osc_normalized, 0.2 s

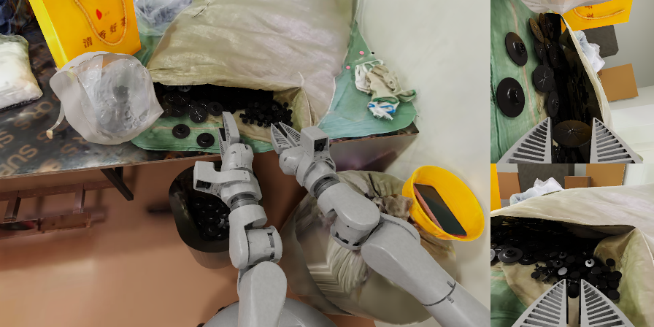R 746 -28 49, 91 20 -37, 22 -98 0, 15. L 749 118 68, 98 9 -19, 20 -21 96, 48. Camera 340 158 601, 47 -14 -87, -10 -99 10

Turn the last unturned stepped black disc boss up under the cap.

[-0.001, 0.004, -0.002, 0.000, 0.000, 0.000, 0.83, 0.000, 0.007, -0.005, -0.628, -0.052, 0.128, 0.44]
